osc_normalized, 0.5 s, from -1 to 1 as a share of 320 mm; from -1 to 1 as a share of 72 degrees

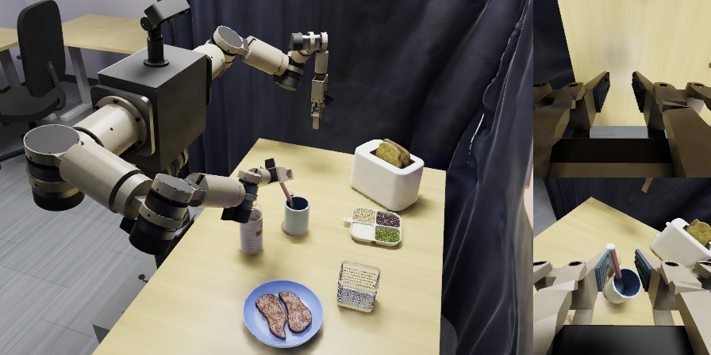R 380 31 222, -1 84 -55, 92 22 33, 29. L 387 443 211, 0 -2 -100, 2 -100 2, 28. Camera 706 -1010 968, -28 78 -56, 94 34 0

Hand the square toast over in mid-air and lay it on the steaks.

[0.002, -0.003, 0.005, 0.000, 0.000, 0.000, 0.27, 0.005, -0.006, 0.004, -0.006, 0.000, -0.005, 0.27]
